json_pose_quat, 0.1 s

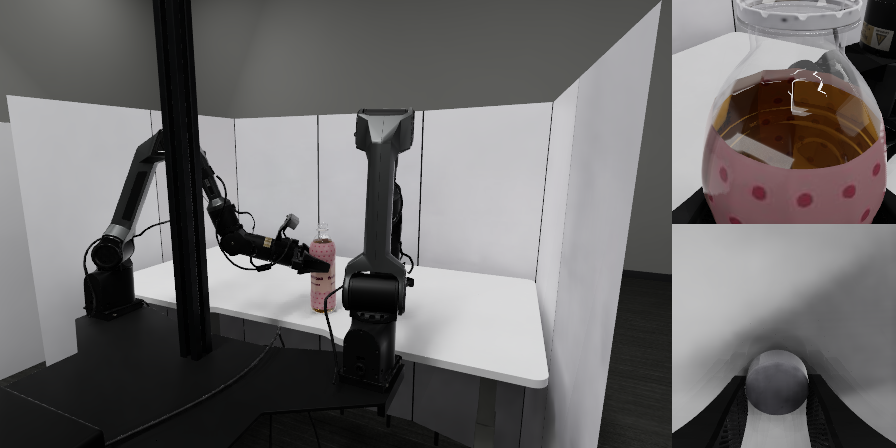R 260 -245 17, 0 0 -100, 80 -60 0, 29. L 266 -82 122, 50 -82 -28, -86 -52 0, 62. Camera -559 -497 389, 89 41 -18, 42 -91 0
{"right": {"position": [0.260, -0.245, 0.017], "rotation": [0.001, 0.894, 0.448, 0.000], "gripper": 0.029}, "left": {"position": [0.266, -0.082, 0.122], "rotation": [0.296, 0.698, -0.392, 0.521], "gripper": 0.062}}

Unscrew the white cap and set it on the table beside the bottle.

{"right": {"position": [0.255, -0.249, 0.014], "rotation": [0.000, 0.895, 0.446, -0.011], "gripper": 0.015}, "left": {"rotation": [0.295, 0.699, -0.392, 0.520], "gripper": 0.045}}
